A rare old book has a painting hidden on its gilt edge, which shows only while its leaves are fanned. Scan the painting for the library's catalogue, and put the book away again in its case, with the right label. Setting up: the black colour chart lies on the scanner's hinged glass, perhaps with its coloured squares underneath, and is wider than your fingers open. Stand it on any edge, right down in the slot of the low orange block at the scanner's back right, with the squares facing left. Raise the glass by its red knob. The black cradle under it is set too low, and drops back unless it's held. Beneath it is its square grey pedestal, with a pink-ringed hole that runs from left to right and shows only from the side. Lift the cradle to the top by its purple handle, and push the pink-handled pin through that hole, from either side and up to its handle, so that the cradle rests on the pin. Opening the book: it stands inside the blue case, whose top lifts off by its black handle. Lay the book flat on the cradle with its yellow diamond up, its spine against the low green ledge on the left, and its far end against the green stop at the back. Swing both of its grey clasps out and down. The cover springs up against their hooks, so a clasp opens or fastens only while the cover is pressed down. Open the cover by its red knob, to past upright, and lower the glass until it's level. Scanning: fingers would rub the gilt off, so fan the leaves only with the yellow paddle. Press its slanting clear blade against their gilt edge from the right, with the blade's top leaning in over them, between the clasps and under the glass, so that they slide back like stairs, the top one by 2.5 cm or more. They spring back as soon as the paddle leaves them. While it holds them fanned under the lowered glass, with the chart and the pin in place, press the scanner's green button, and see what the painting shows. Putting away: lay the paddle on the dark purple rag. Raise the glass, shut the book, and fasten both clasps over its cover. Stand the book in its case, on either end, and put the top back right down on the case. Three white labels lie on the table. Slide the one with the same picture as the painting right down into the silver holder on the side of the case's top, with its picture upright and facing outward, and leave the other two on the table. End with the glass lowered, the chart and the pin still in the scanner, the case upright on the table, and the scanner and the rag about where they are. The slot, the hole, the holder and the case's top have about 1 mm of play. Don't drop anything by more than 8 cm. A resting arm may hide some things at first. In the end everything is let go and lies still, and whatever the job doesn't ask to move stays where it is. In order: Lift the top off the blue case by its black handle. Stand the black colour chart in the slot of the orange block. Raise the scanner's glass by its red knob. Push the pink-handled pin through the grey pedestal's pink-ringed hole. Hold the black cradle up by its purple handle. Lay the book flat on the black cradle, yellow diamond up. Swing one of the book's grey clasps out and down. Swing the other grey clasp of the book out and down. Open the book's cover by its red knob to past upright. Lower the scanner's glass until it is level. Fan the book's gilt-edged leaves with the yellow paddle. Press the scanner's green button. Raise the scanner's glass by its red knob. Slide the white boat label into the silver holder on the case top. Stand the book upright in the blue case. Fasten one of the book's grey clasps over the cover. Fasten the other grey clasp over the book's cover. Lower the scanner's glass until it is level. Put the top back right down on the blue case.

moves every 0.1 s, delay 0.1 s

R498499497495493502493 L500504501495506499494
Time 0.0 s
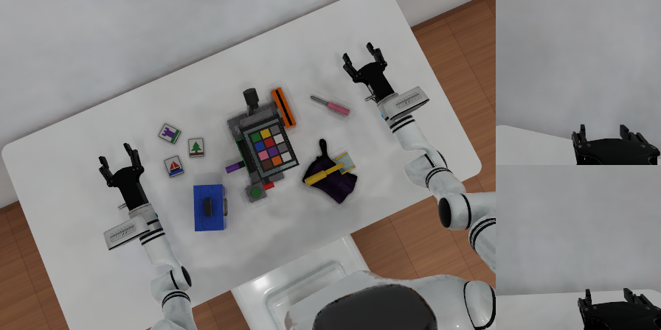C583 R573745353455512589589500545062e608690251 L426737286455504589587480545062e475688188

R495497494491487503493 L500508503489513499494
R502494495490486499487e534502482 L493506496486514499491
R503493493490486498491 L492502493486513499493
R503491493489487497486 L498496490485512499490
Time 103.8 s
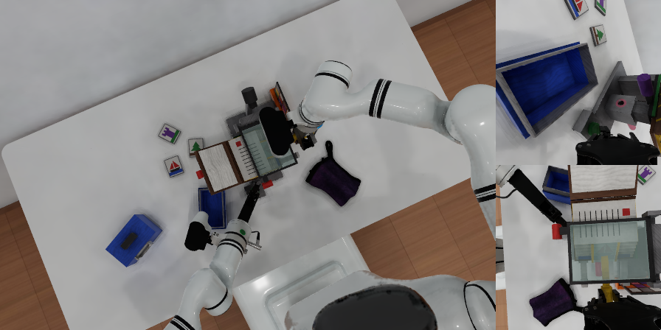C583 R535741296497600494460505592018e584639284 L511761266527571565527430566000e457679175

R497500498 L500506500
R497500499 L501507500
R497500499 L500506501
R497500499 L500507500
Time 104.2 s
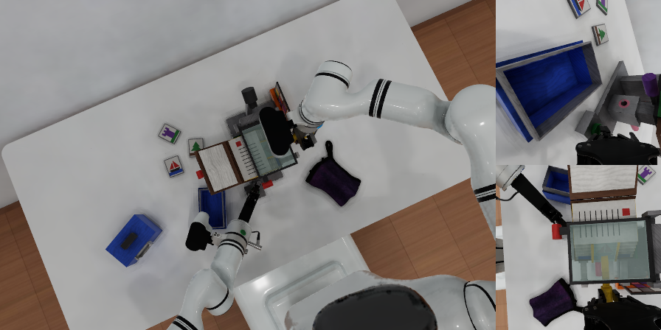C583 R535741296497600494460505592018e584640284 L511763266527571566527429565000e459681174

R497500498 L500507499
R497500498 L499505499
R497500499 L498504498
R497500499 L497504497
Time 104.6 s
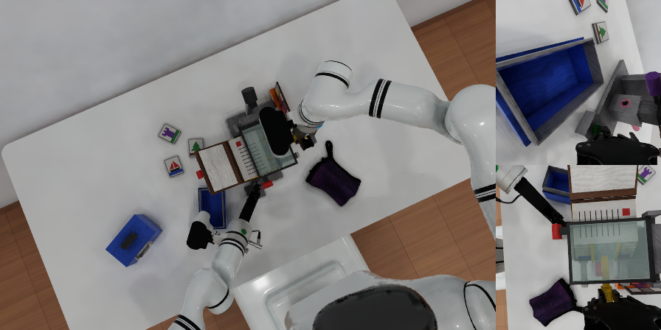C583 R535741296497600494460505592018e584639284 L512764267527570566527428564000e460681174

R497500499 L497504497
R497500498 L497504497
R497500498 L497504497
R497500499 L497504497
R497500499 L497504497
R505500502 L496495494499498500500
R514500505 L494486490
R521500509 L491485486498491496514
R525501512 L489488484496485493506
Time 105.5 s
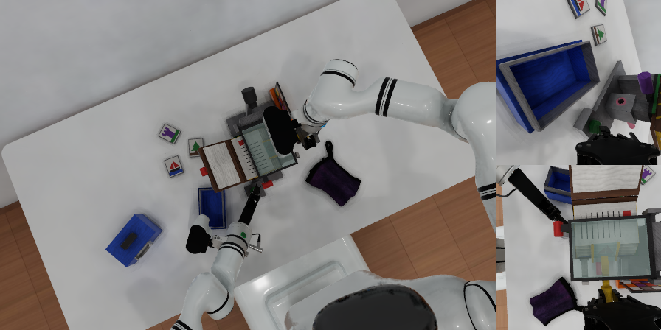C583 R538741296496600493460505591018e588639285 L510759264525570567521428566002e459681169

R530500514501500497490 L489491482495483491500
R536500517502500495490 L489490484496483491500
R527500512502501496490 L493495489498490495500
R528500510501502498490 L494495491498491496506
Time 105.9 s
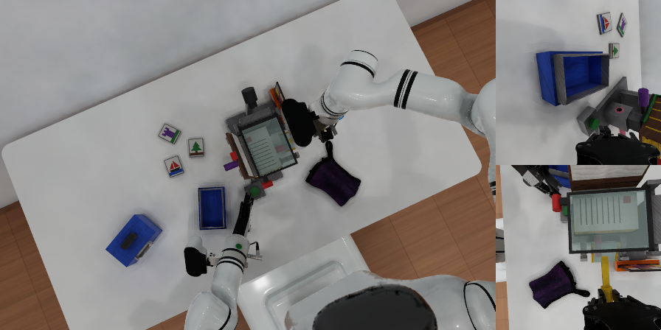C583 R548741301499600494460505591018e595638286 L507755258519571568499431572002e462682159

R534500511501503499490 L491491490498488494506
R534500512502504499490 L493493491498490494505e504499486
R524500499503510502490 L490494490497488493500e504498486
R517501486504516505490 L485490489497485492500
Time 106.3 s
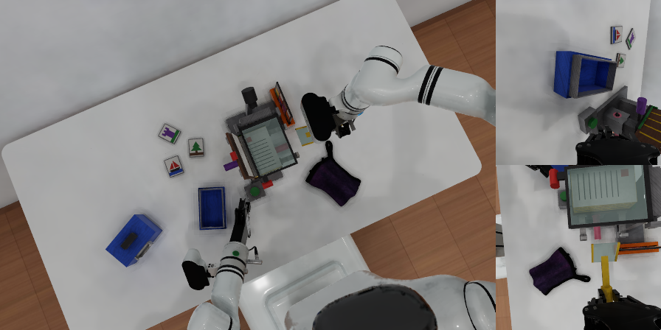C583 R556741303498600496465503594018e603636287 L504752256516571569482433572006e465682153

R519502480503516506490 L482489487496483491507
R519503480502516507490 L481490487496483491507
R519507477501517507490 L478491490496484491509
R519511474499516507490 L476492492496484491505e498495492
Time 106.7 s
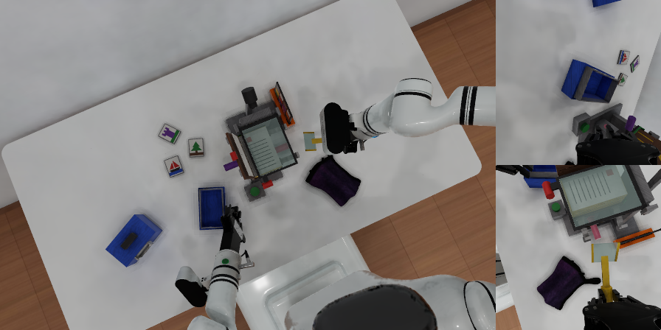C583 R561743292485599502494497600018e618633285 L496747252508572569453442567014e467681147

R515515472497516504490 L473492495496484492508
R513519473495518501490 L471492498496484492506
R506520474495517498490e507529495 L469495503496484492510
R504521474496517496490e501534496 L468496507496484492507
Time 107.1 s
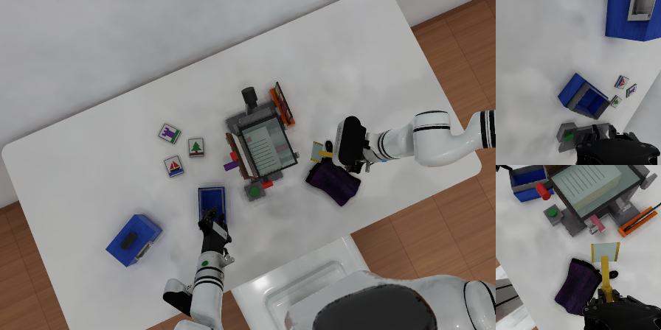C583 R565748283481598501518502598018e624637283 L485744251501575566433451556023e466680146

R503521474496517495490 L468500511496484492510
R502520475496516495490 L470502514497485492507e487500522
R501512486498509497490 L483502510498491495500e489499516
R501514487499508496490 L482503513497491497506
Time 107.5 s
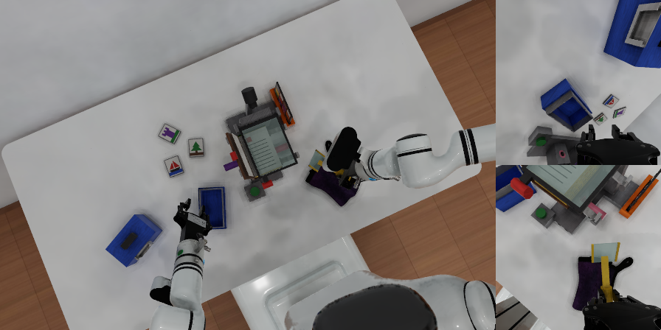C583 R564755273486599499542507590018e622649282 L472744256495578562416463540034e463681154

R502518489500513495490 L477507517496486494506
R501521490499507497490e494527492 L479508522497484492509
R502521496e500523491 L484510521497484491506
R505514500 L489511520496485492507
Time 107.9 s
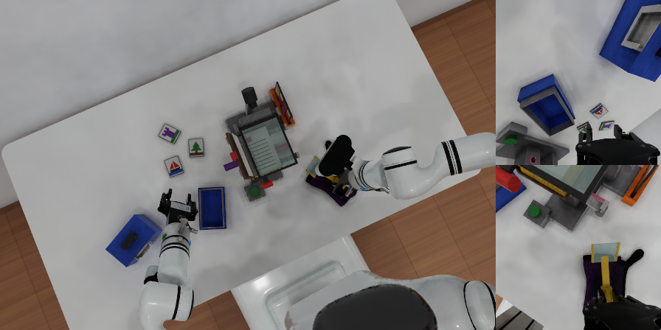C583 R564761270489599500552506585018e619656280 L463747262489581557407472522043e462682163

R504506500 L492511519496485492505e502503534
R504503501501500499514 L495511519496484492506e503502533
R504502501501500499513 L495511518496484492500
R504502501500500499510 L499511516496485492500
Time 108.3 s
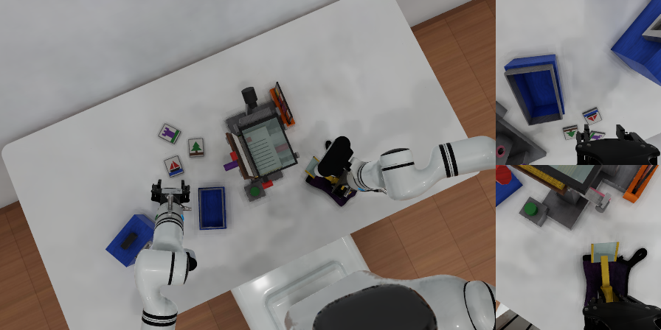C583 R564764270489599500552506585024e620658279 L457752269486586549401484498050e463684176

R504501501 L501511514496485492500
R500486502499502502500 L502511513496485492500
R495471502497503505500 L503511513496485492500
R497478504498503504500 L504507508497492495500e501494520
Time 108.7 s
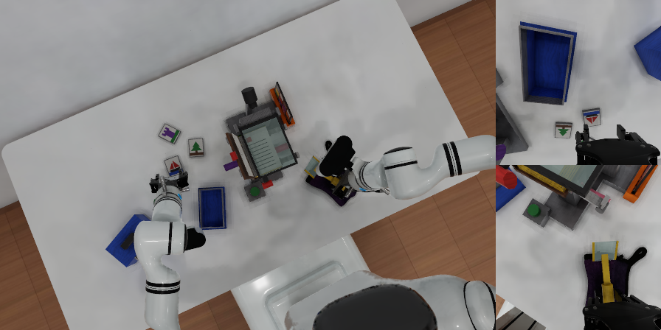C583 R563760269487599498554509584030e621657279 L456757275485590540404495474051e467684188

R494488505496505507500e519496494 L504510509497495496500e499493517
R487490502493507512500e526500489 L499516511497492496500
R490492502492510513500 L501510509499495498500
R491493502492511513500 L505502504
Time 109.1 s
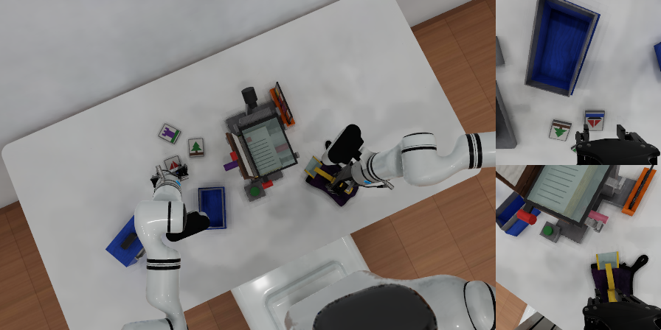C583 R557753269471595490557526578030e630654276 L456762279485593535407499462051e468681196

R491493502492511513500 L502500500
R491493501492511513500
R491494501493512513500 Le494496500
R491495501493512513500 Le493496500
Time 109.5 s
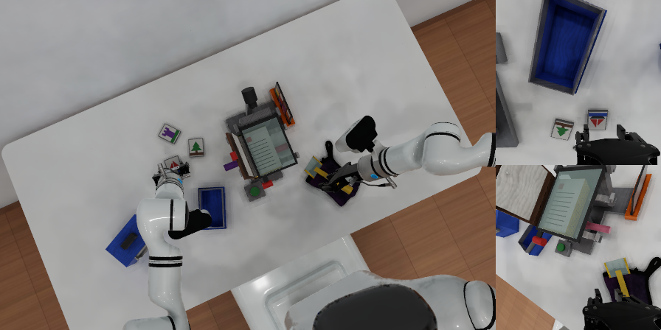C583 R552750269453587486560543567030e639655271 L456762279485593535407499463051e468681197

R492495499492511513500 L498498501
R490495499491511513500
R489496498491512513500
R489496497491512514500
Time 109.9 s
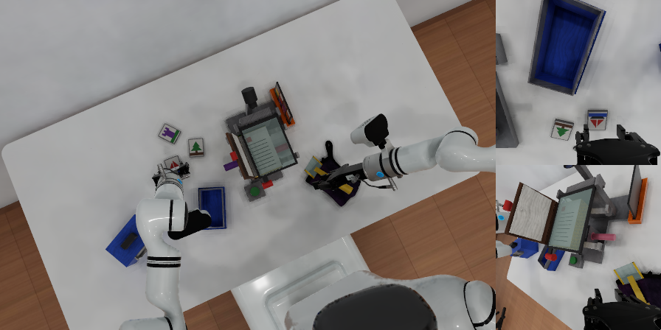C583 R548747269435574485558562553030e645660262 L456762279485593535407499463051e467681197

R488496496491511514500
R488496495490511513500
R487495495490511513500
R486495495490511514500
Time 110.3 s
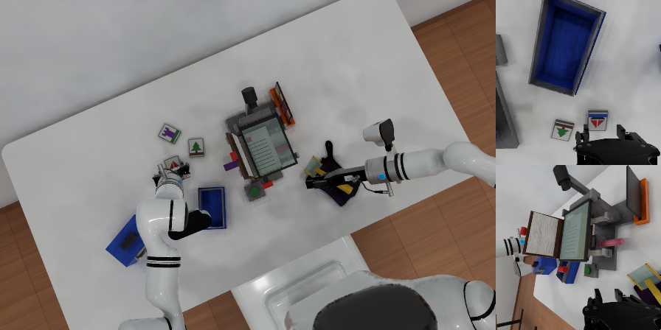C583 R542744268418556489550579535030e646672248 L456762278486593535407500463051e467680197

R485495495490510514500
R485494495490510514500e489521475
R484493496491510515500
R484494498491511514500 Le495496501
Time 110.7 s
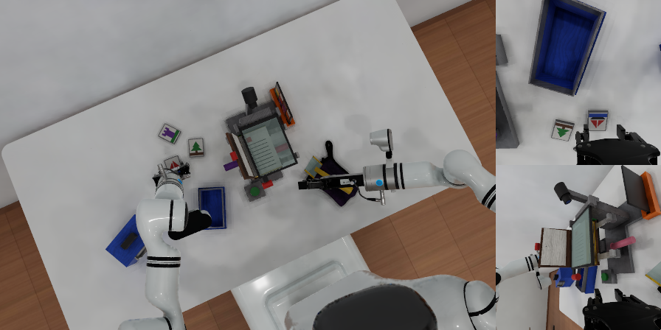C583 R537742267408540495538590520030e643680238 L456762278486593535407500463051e467680197

R483494497491511514500 Le495496501
R483493497492510515500 L498499501
R484493497492509515500
R485493498493508513500 L502501499
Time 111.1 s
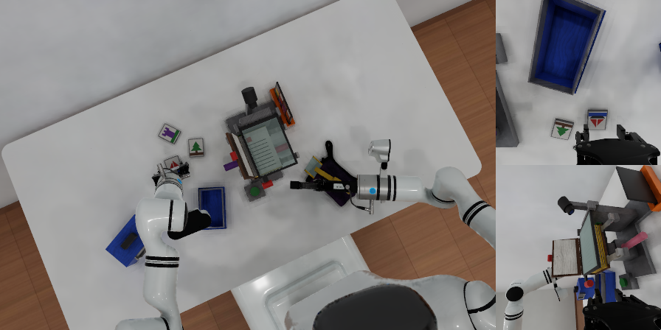C583 R530739266402520505520598506030e635687229 L456762279486592535407500463051e466680197

R488495499495506509500
R491497499496505506500
R492498500498503505500e494503501
R492498501498503504500e495502504
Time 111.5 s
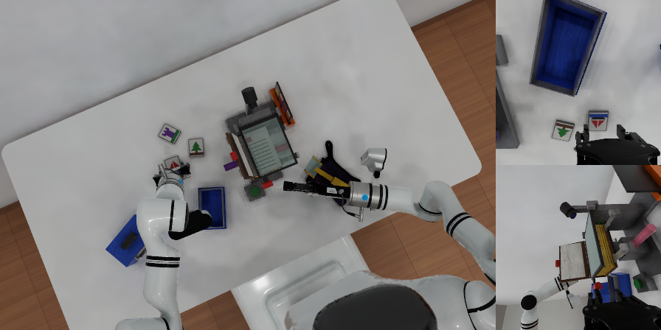C583 R526737265401508512507600498030e628691225 L457762278486593535407500463051e466680197

R493498502498502504500
R493498501499502504500
R493498500499502503500
R495498500
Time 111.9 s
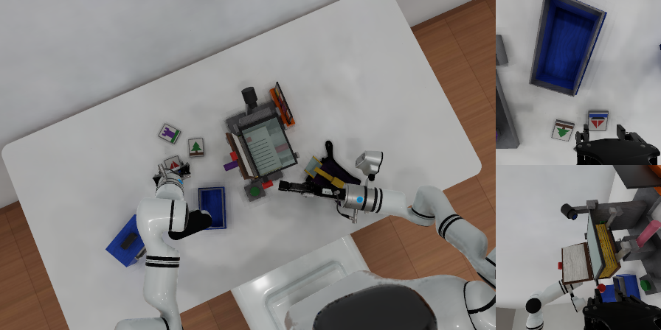C583 R523736266401504515503600496030e625692226 L457762278486593535407500463051e466679197

hold
hold
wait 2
R494500503 L499507504
R487500505 L498514509
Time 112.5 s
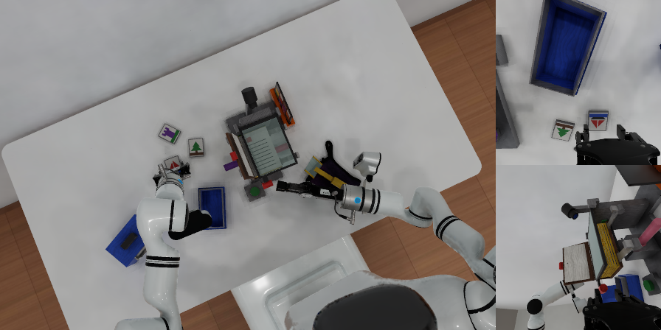C583 R522736266401503516502600495030e624693225 L456763279485592535407499463051e466679198

R483499505500501501500 L500514508
R483499505 L502511507
R489484503494495498490e516493519 L502508504
R495469502489488497490e536482535 L502506503
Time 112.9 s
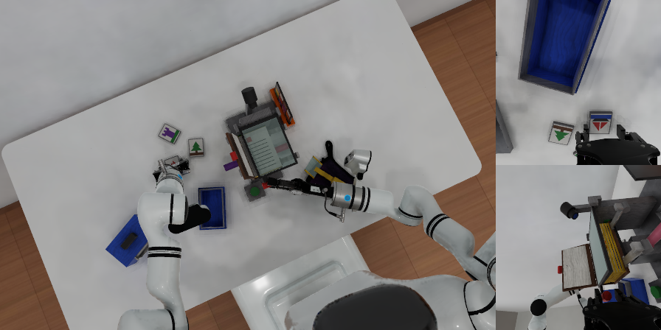C583 R516735267401503515502600492028e622693228 L455767282485592535407499463051e468679201

R504477505496492498493 L501504501
R502479508496493497500 L501504501e498496503
R498473507488491496500 L501505501e498496504
R498475508494493498500 L498502501
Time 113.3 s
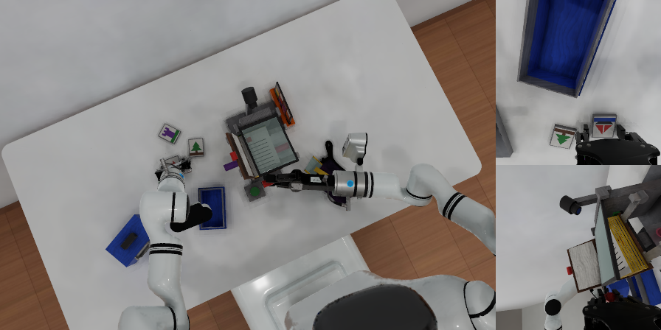C583 R515725269400508502508597477020e631687239 L456769282486593535407500463051e468678202

R498477511495497497500 L498501500500500500496
R496473514490498495500
R496475513494498497500e509477531
R495479515494498497500 L499501499499500500481
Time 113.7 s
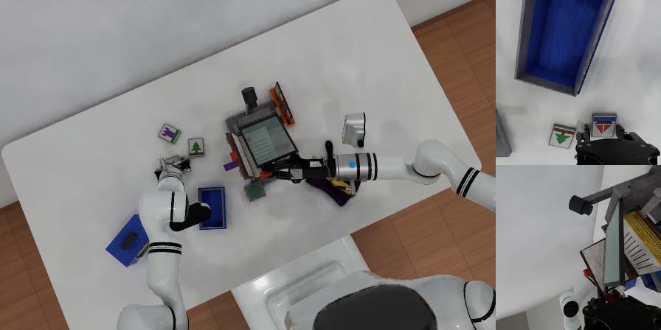C583 R513715273401512496513593465020e636679251 L456769283486592535407500463048e468678202

R493477520490499495500 L500501499499500500481
R494480518494499497500 L500500499500500500489
R494483519494499496500 L500500499500500500491
R491482524489500494500 L499501498500499500491
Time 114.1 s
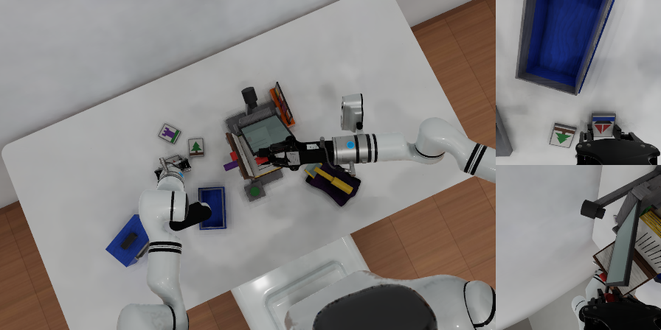C583 R511707279402517493518587453020e635670263 L456769283486592535407500463039e468678203

R492484522494500496500 L499501499500499500491
R492488522496502495500 L501488491499499498490
R491490525492504492500e489464526 L501475484499498497490
R491488525495504493500e488463525 L497475484499497497490e479494484
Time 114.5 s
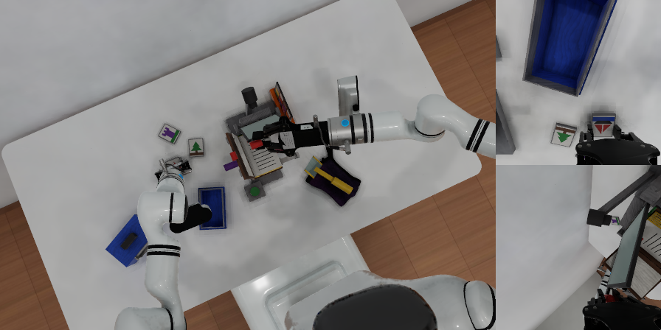C583 R507702288403524493523577441020e632661273 L457766281487593535407502462038e466678200

R491489526496504493500 L498482476498496497490e481495481
R490492527494504492500 L500483471499495497490
R489492529494504492500 L501485467499495497490
R492494523496503495500 L502485466499496498490
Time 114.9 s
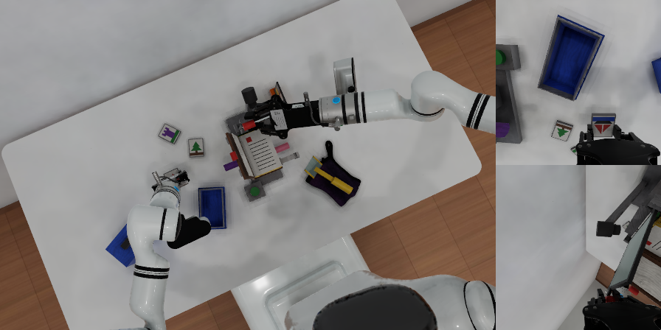C583 R504700297406534495528567431020e625648281 L458757271490594533410505457038e459677192

R494495517499501497500 L504484467499496500490
R495498512498501497500 L505485467499496500490
R506494509499501498510 L506487467499497501490e492498477
R516490504500500499510 L506489465499496502490e493498477
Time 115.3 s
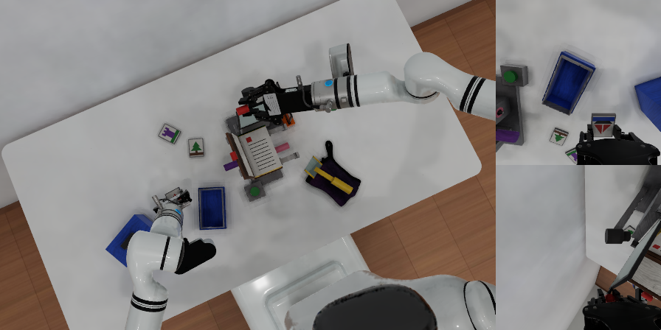C583 R502698303408538496529563428023e621641284 L461750256489595531413506451038e457678181

R522490503500500499507 L506490467500497503490
R517494499504499497500 L506497466500497503490
R512498495508498494500 L508503465501496503490
R510500492509496493500 L508505465501495503490
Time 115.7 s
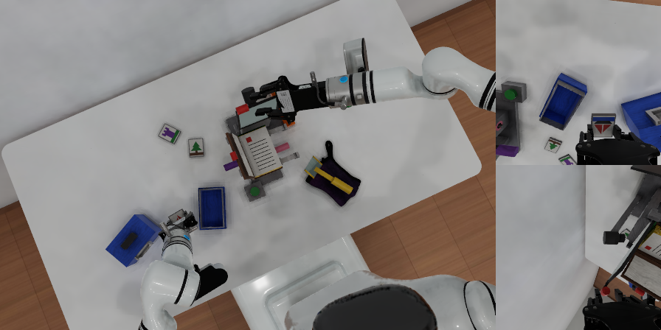C583 R508696303409542496532564430030e625636283 L464748245484594531415503448038e456678172

R507499493510496492500 L508510467500496502490e507504472
R505500493510496492500e494470501 L506516469500496502490e508502471
R503498492510494493500 L504517471501496502490
R503497493510494492500 L504520472501495501490
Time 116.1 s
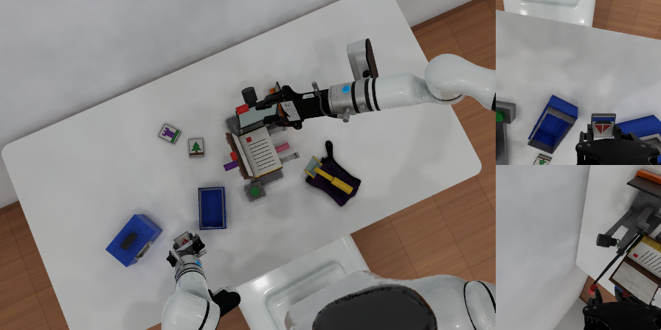C583 R512698299415553497545568443030e623625283 L467754230478593530418499443038e461680159

R503498492510494492500 L504524474501495500490
R501497492510494493500 L503525475501495499490
R501499491511493491500 L502522482501497499490
R500500489513491489500 L501520488
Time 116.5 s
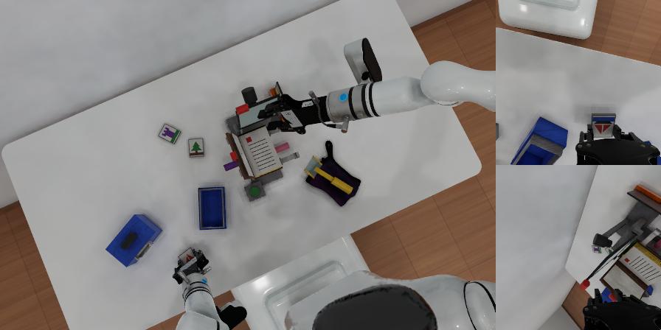C583 R514699296422563498557569454030e619616283 L468763221477593530421500439038e466681149

R495497488514489489500 L500516495
R492497488513488489500 L501513499
R491500489513486488500 L502507502501499500508
R492504487512486488500 L502502502e498500503
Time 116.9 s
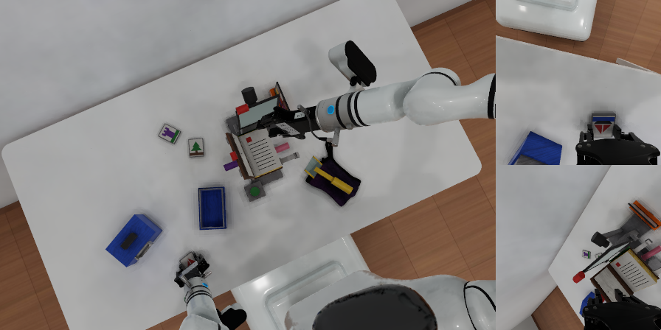C583 R513700291434575499573563474030e609606281 L468769219477593529421500438039e468681146

R489504489511486488500 L502500501500499499515e496499503
R488504489510486487500 L501500501500500500515
R486504490510486487500 L501500500500500500510
R485505489509485488500
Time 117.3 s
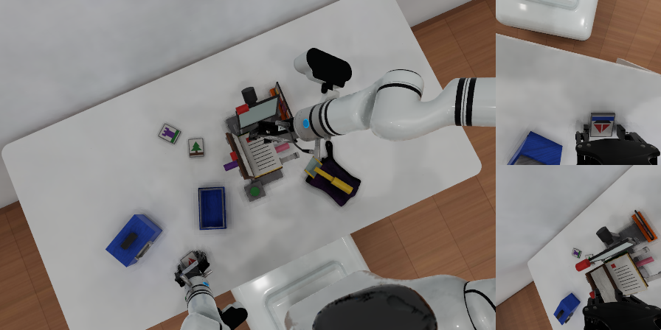C583 R509703287451587501587549501030e594603279 L468769219476593529422500438052e467681148

R484506490508486488500e463509496 L500491502496499497500
R484506490507486487500e462514495 L499483504491499494500
R486509490506486486500 L496485509488500492500
R486509490505486487500 L496494509487500491500
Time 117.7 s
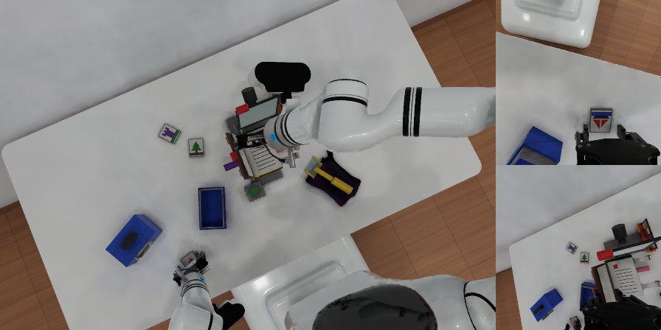C583 R503704284465594502592534521030e582605277 L468766219482596520423499436053e463681154

R490505492503492493500 L497497507492500496500
R493506494502495495500 L497498506493500497500
R494508497502494494500e483520498 L498499504492500495500
R493508496502495495500e483523498 L496498507493500495500e489491526
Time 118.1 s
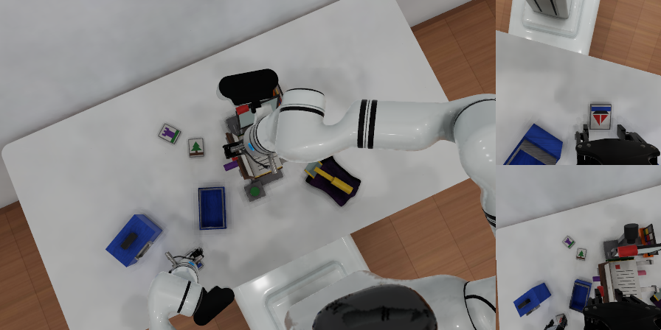C583 R499706281475597503591523535030e570610273 L467765221491599506423497436053e457679166

R500510498501497495500 L497499504495500497500e491492519
R501505499500498497500 L494499506493500496500
L495499505488501492500
L496498506492500494500
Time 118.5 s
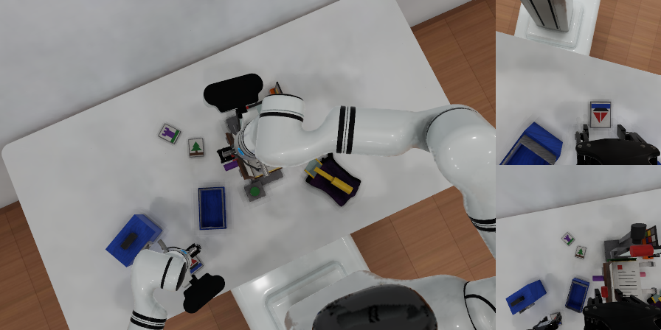C583 R498709280480598503590518539030e566616272 L465765222501600492422496437053e454676177

Re502507504 L499498505493500493500
Re502508504 L500499500489501490500
R503503502 L500496501489500488500
L504494500489499487500
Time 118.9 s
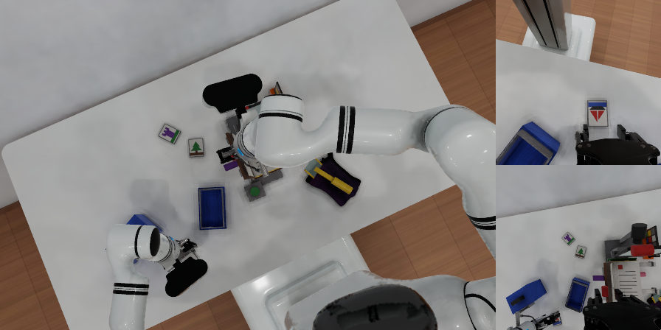C583 R498709280480598503590518539030e566617273 L465765222513597480421498438053e453673187

R498498500 L502495500493499493500
L502497503
L502499502
L500500500
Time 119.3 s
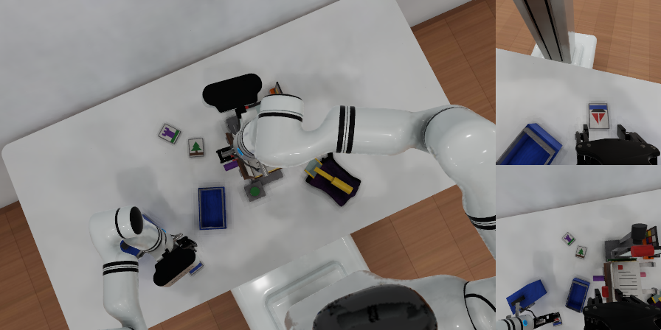C583 R498709280479598503590518539030e566617273 L466764222521594473422500438053e454670195

hold
hold
hold
R500508499 L503507498
R500515499500499501500 L505515495
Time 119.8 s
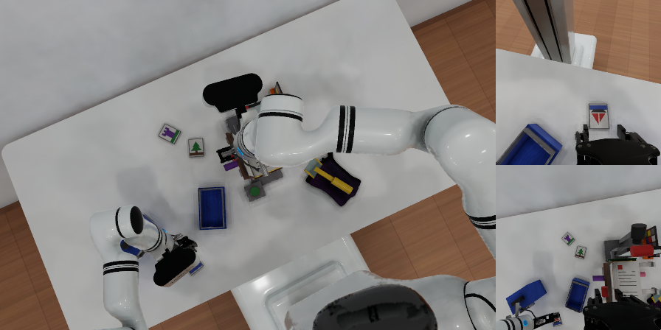C583 R498709281479598503590518539030e566618273 L466764222521594473422500438053e455671195

R499518499 L505514495
R498516500 L503509497
R511508505497499506492 L502507499
R526501510495498513492 L501507498
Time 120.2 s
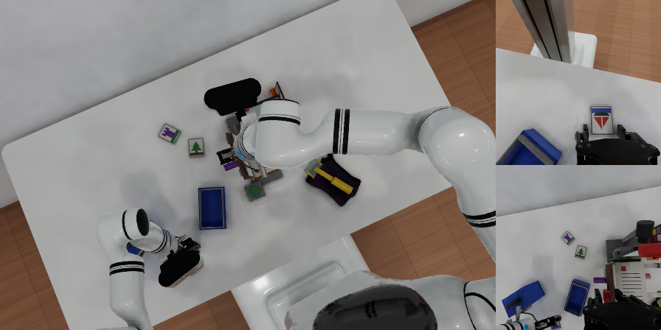C583 R498715279475597500588523541028e571621276 L467768221521594473422500438053e456673195

R526498514497500509494 L500504498
R525502515497501509500 L500502499501500500494
R526507512495499513500 L500501500501500500494
R525508513496501508500
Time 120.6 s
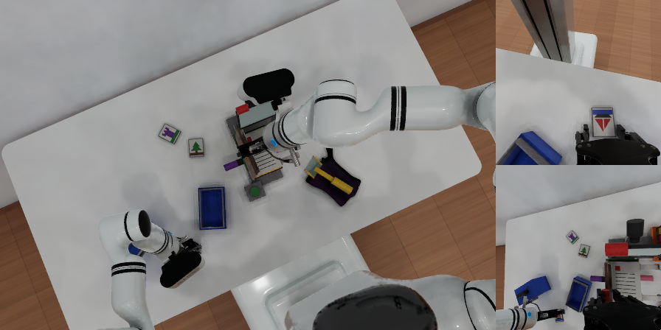C583 R506716283462592494583537541022e587622284 L468769221521594473421500438050e457673194

R522513512495501509500 L498501500500499501481
R520517509495498514500 L498501500500499501482
R523519510495502507500 L499500499500500500489
R518521506494503507500 L499500499500500500491
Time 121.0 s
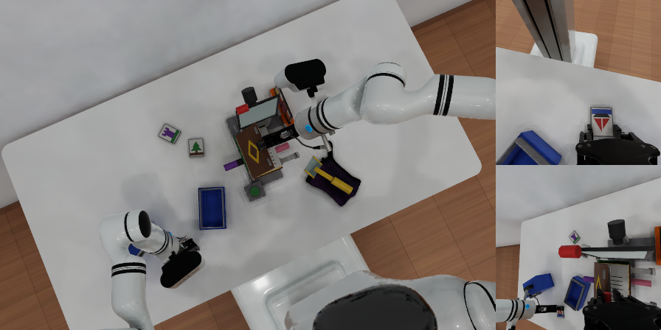C583 R515721288449585488576551540022e606632287 L468769221521594474422500438039e457673194

R512524506495500513500 L499500500500500500491
R516525504495502508500 L500500500500500500491
R510520500495502505500 L497486502502500503490
R501515500496499507500 L494471504505500506490
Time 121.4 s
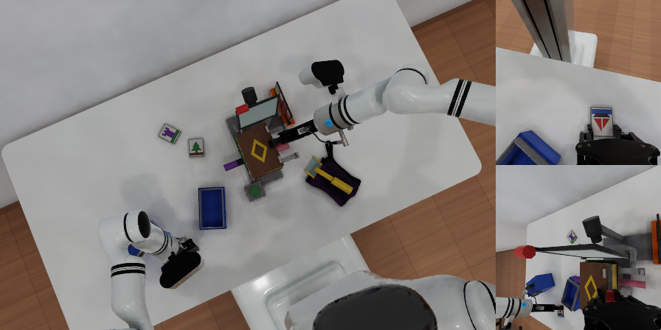C583 R520729290438577484569563537022e616644284 L467769221520594474422500437039e456673193

R504514499496501504500 L493477501504501505490
R510500500497502500505 L489490498506500508490
R515485504499501500505 L488495500511499512490
R519492515494505496512 L489497496513498513490
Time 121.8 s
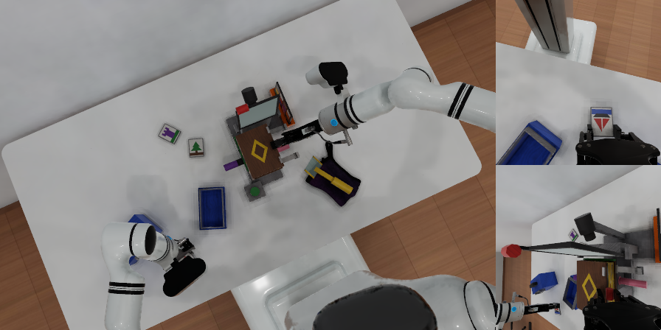C583 R522731290435573481566567534024e619650283 L465761223510598484422497437039e452672185

R521505520489508492510e491493504 L490499491513497513490
R517508519487510492514 L493499487513497513490e499501457
R514506514487510494509 L495497485514497513490e503501457
R514507510487511494513 L494494488514497513490
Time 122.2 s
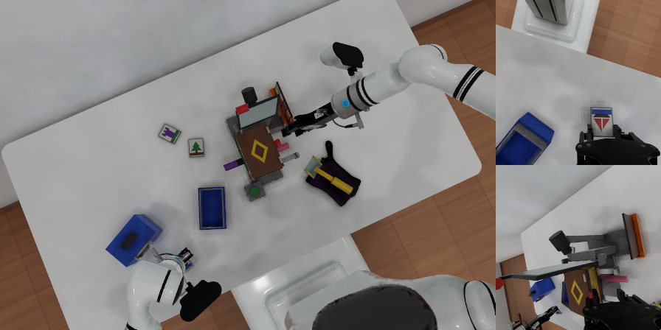C583 R531732298440576476576564512042e616648284 L461760219488599506426495432039e452674166

R514507508487511494509 L494493490513496512490
R512505506488511494513 L495491494514497512490
R510505504488512494509 L495489496514497512490
R508504502488512495509 L493487498513496513490
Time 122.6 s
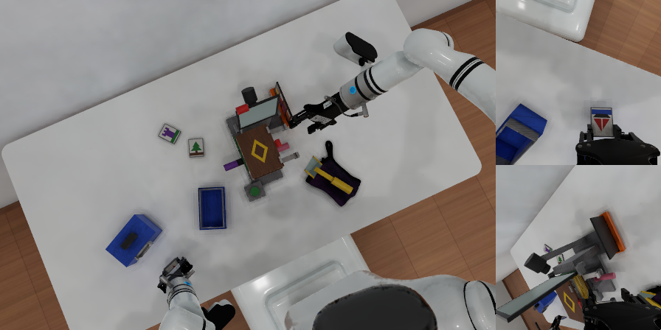C583 R536735300442577472581558489055e613649284 L459757217471593523430495429039e457675152

R508505501488512495505 L492485501513497513490
R506505500489513494500 L491484504514497513490e521503476
R504505499489513494500 L489484504514497513490
R502504499490513495500 L488483506513498514490
